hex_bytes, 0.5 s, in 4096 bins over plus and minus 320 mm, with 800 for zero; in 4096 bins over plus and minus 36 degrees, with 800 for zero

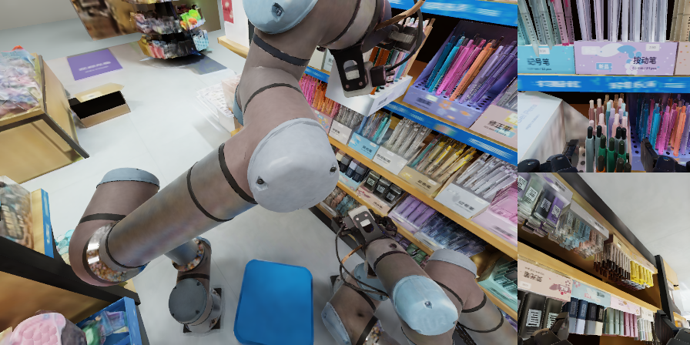R 272 544 305, 5 50 87, -100 5 3, 88. L 242 127 432, 74 34 59, 62 0 -78, 66. Camera 966, -2 76 65, 100 3 0

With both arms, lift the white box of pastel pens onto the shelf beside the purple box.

80080080080080080000082B80189F800800800B2E
